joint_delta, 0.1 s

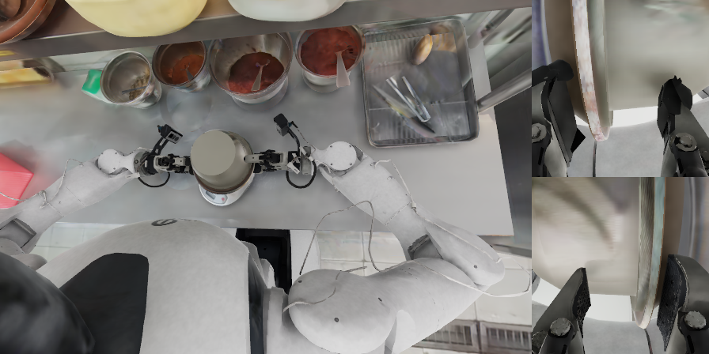R joints -61 -31 34 -101 50 -21 50, 296 -58 100, 3 100 -1, 2 -1 -100, 46. L joints 56 -28 -24 -95 -56 -34 -54, 291 108 101, 1 -100 0, -2 0 100, 51. Camera 147 -201 696, 17 15 -97, 2 -99 -15

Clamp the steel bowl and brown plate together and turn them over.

R496491493498497502501496 L502491505501503504500495
